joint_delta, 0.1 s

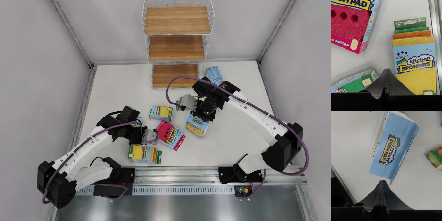R joints 39 83 78 -69 -8 -36, 213 -129 187, 10 27 -96, 97 -26 3, 0. L joints -35 57 44 -55 30 64, 136 141 125, -2 -59 -81, -97 20 -12, 0. Camera -158 15 939, 49 3 -87, 0 -100 -4

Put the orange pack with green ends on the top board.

R511541545477534570500 L491474481447444452500
